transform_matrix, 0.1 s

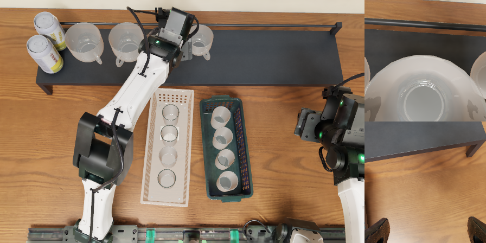R 294 -295 219, 62 -10 -78, -15 -99 0, 70. L 529 75 159, 63 5 -78, 6 -100 -1, 78. Camera 45 52 928, 31 -2 -95, 0 -100 3
right matrix: 0.768 -0.149 0.622 0.294 -0.114 -0.989 -0.096 -0.295 0.630 0.003 -0.777 0.219; gripper: 0.070
left matrix: 0.778 0.065 0.625 0.529 0.043 -0.998 0.049 0.075 0.627 -0.011 -0.779 0.159; gripper: 0.078

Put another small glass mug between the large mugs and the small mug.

right matrix: 0.767 -0.149 0.624 0.294 -0.114 -0.989 -0.096 -0.295 0.631 0.003 -0.776 0.219
left matrix: 0.775 0.065 0.629 0.538 0.045 -0.998 0.048 0.076 0.631 -0.009 -0.776 0.149; gripper: 0.062
